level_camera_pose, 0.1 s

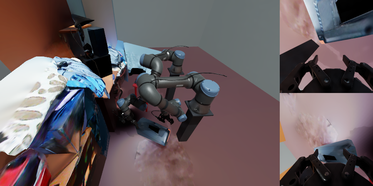R -42 929 546, 44 84 -33, -47 53 71, 88. L 304 997 643, 32 95 0, -67 22 71, 88. Camera 1183, 0 66 75, 100 0 0
R490732386544584467453553571088 L576749411532595500433522571088

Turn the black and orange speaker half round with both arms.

R497745383552583478447552567088
